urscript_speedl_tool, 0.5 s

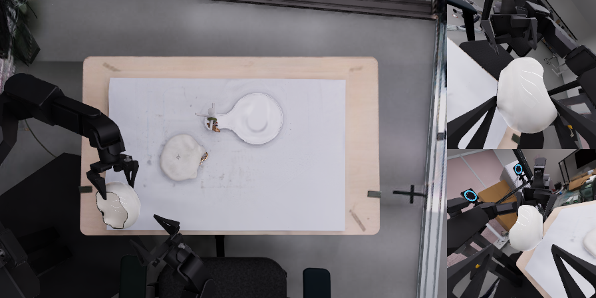R -216 1297 -160, -76 4 65, 56 55 62, 99. L -295 1303 -48, 15 34 -93, -72 -60 -34, 84. Camera 1515, 0 100 5, 100 0 0

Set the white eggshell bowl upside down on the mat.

speedl(in_tool([0.000, 0.001, 0.001, 0.00, 0.00, 0.00]), a=5) # right
rq_move(0) # right
speedl(in_tool([0.001, 0.000, 0.001, 0.00, 0.00, 0.00]), a=5) # left
rq_move(141) # left
